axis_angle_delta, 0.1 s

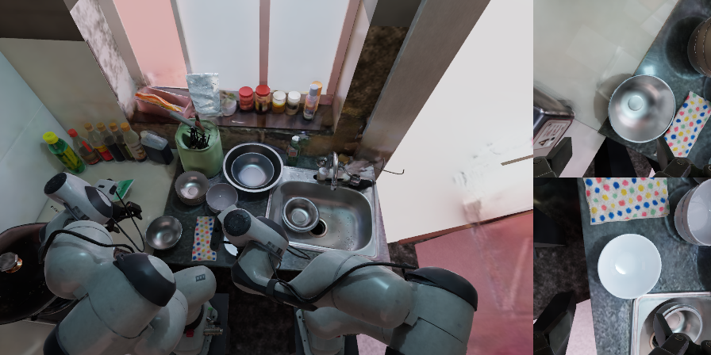R 209 47 220, 24 -1 -97, 96 -12 24, 88. L 277 472 211, 11 -19 -98, 49 -84 22, 88. Camera -168 -5 1225, 54 -2 -84, 0 -100 3

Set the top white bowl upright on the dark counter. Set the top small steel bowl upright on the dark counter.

done
